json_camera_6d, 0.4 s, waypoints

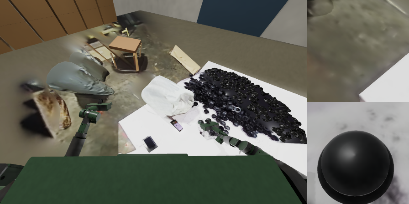R 553 225 1092, -18 -18 97, 97 -19 14, 86. L -410 15 836, -2 -18 98, 100 -1 2, 86. Base. Camera 1042, 0 -59 -81
{"right": {"position": [0.553, 0.225, 1.092], "rotation": [-0.156, -0.966, -0.206, 0.972, -0.188, 0.142], "gripper": 0.086}, "left": {"position": [-0.410, 0.015, 0.836], "rotation": [-0.010, -0.983, -0.182, 1.000, -0.013, 0.019], "gripper": 0.086}, "base": [0.000, 0.000, 0.000]}

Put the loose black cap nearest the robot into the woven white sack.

{"right": {"position": [0.556, 0.222, 1.100], "rotation": [-0.149, -0.964, -0.220, 0.973, -0.182, 0.140], "gripper": 0.046}, "left": {"position": [-0.410, 0.015, 0.835], "rotation": [-0.009, -0.983, -0.181, 1.000, -0.013, 0.019], "gripper": 0.086}, "base": [0.000, 0.000, 0.000]}
